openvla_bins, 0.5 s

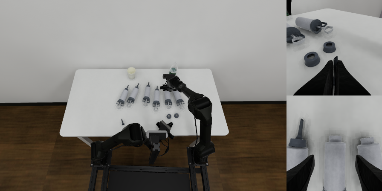R 191 -43 1181, -1 20 98, 100 -3 1, 60. L 195 203 1081, 67 -45 59, 71 61 -35, 5. Camera 1079, 0 -50 -87

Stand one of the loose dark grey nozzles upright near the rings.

128 128 128 128 128 128 162 128 129 128 128 128 128 0
